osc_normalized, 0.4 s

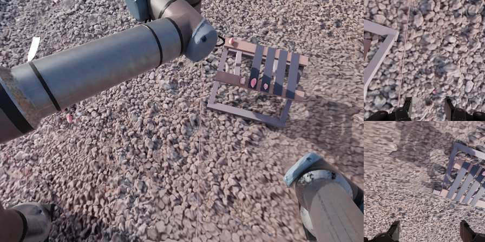R 380 -539 418, 47 2 -88, -2 100 1, 87. L 542 -38 155, -1 1 -100, -1 100 1, 51. Camera 66 -5 764, 34 -2 -94, -3 -100 1

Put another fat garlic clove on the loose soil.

[0.000, 0.000, 0.000, 0.000, 0.000, 0.000, -1.00, 0.056, 0.783, -0.119, -0.008, -0.001, 0.139, -0.17]
